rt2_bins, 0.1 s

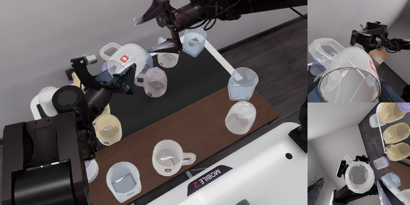R 404 -22 279, 10 97 -22, -34 -18 -92, 87. L 350 79 261, 50 -87 0, -71 -40 58, 78. Camera -78 235 785, 48 -28 -83, -50 -87 0

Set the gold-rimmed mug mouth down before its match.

0 128 128 128 128 128 128 0 128 128 127 128 129 128 149
